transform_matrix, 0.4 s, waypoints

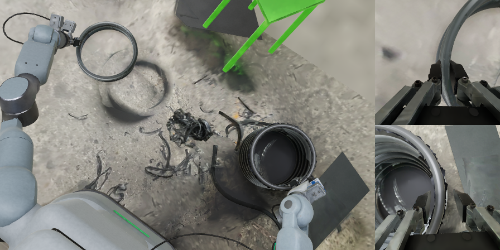R 516 -435 188, 40 -14 -90, -34 -94 -1, 37. L 499 650 56, 34 7 -94, 34 -94 5, 12. Camera 292 -72 1563, 12 8 -99, 57 -82 0
right matrix: 0.850 -0.342 0.402 0.516 -0.312 -0.940 -0.141 -0.435 0.426 -0.005 -0.905 0.188; gripper: 0.037
left matrix: 0.876 0.339 0.345 0.499 0.336 -0.939 0.070 0.650 0.347 0.054 -0.936 0.056; gripper: 0.012

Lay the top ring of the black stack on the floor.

right matrix: 0.848 -0.344 0.404 0.517 -0.314 -0.939 -0.141 -0.433 0.428 -0.007 -0.904 0.187; gripper: 0.000
left matrix: 0.880 0.339 0.333 0.495 0.332 -0.940 0.082 0.654 0.341 0.038 -0.939 0.055; gripper: 0.000
